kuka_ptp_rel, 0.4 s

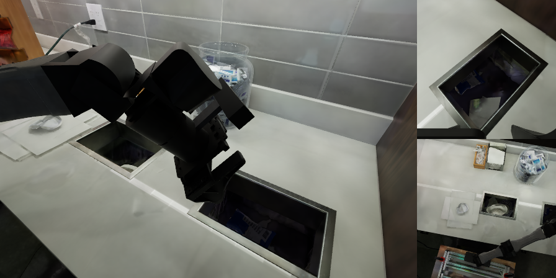R joints -50 138 148 -58 -7 -7, 380 -436 115, 52 -44 -73, -65 -76 -1, 72. Camera 165 -571 410, 66 44 -60, 57 -82 3

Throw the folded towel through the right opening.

PTP_REL {A1 0.05, A2 -0.23, A3 -0.42, A4 0.16, A5 0.03, A6 0.04}
GRIP(72.7)
